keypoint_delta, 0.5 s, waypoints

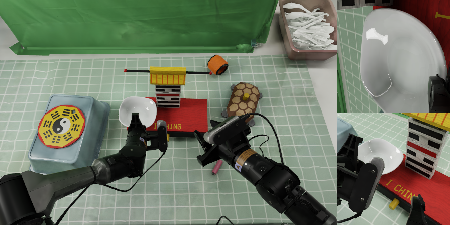R 85 588 246, -50 50 71, 82 0 57, 47. L -105 747 321, -3 72 70, 4 70 -72, 3. Camera 848, -1 89 45, 100 2 0

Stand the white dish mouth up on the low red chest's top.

R500500500496500497504500502 L487525488521480521519484512
